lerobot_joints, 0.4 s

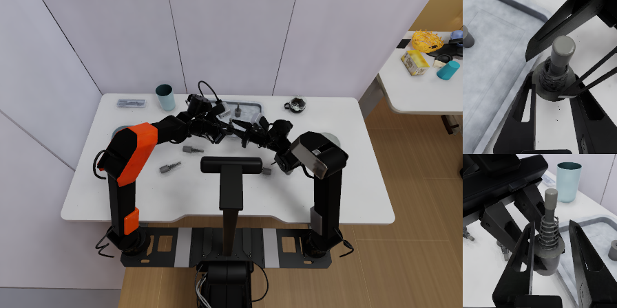R joints 29 116 -39 -80 35 -3, 364 -18 159, 44 90 2, 90 -44 1, 29. L joints -38 110 -78 3 -21 19, 361 -13 131, 34 -72 -60, -91 -42 0, 25. Camera -163 -8 873, 49 -1 -87, 1 -100 2
{"right_j1.pos": 29.1, "right_j2.pos": 115.6, "right_j3.pos": -38.6, "right_j4.pos": -80.4, "right_j5.pos": 34.8, "right_j6.pos": -2.7, "right_grip.pos": 31, "left_j1.pos": -37.8, "left_j2.pos": 109.9, "left_j3.pos": -78.0, "left_j4.pos": 3.0, "left_j5.pos": -21.3, "left_j6.pos": 19.3, "left_grip.pos": 27}

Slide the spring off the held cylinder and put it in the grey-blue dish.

{"right_j1.pos": 29.4, "right_j2.pos": 116.0, "right_j3.pos": -39.0, "right_j4.pos": -79.9, "right_j5.pos": 34.8, "right_j6.pos": -2.8, "right_grip.pos": 8, "left_j1.pos": -37.8, "left_j2.pos": 109.9, "left_j3.pos": -78.0, "left_j4.pos": 2.8, "left_j5.pos": -21.3, "left_j6.pos": 19.3, "left_grip.pos": 15}
